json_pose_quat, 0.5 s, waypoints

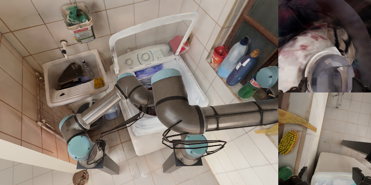R 152 -616 228, 0 0 -100, -51 86 0, 88. L 580 -189 -332, -2 43 -90, -4 90 43, 87. Camera -189 -21 962, 52 1 -85, -2 -100 -2
{"right": {"position": [0.152, -0.616, 0.228], "rotation": [0.001, 0.262, -0.965, 0.002], "gripper": 0.088}, "left": {"position": [0.580, -0.189, -0.332], "rotation": [0.004, 0.023, -0.975, -0.220], "gripper": 0.087}}

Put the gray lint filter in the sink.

{"right": {"rotation": [0.000, 0.262, -0.965, 0.001]}, "left": {"position": [0.580, -0.190, -0.331], "rotation": [0.005, 0.027, -0.975, -0.220], "gripper": 0.046}}
